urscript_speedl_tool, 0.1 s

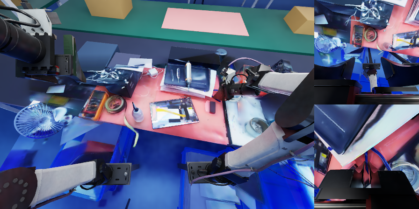R 339 520 337, -45 74 50, 84 15 53, 10. L -275 242 225, 0 89 46, 100 -1 2, 87. Camera 542, -1 88 48, 100 1 0

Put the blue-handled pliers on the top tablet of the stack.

speedl(in_tool([-0.076, 0.021, -0.092, 0.00, 0.00, 0.00]), a=5) # right
rq_move(255) # right
speedl(in_tool([0.000, 0.000, 0.000, 0.00, 0.00, 0.00]), a=5) # left
rq_move(0) # left
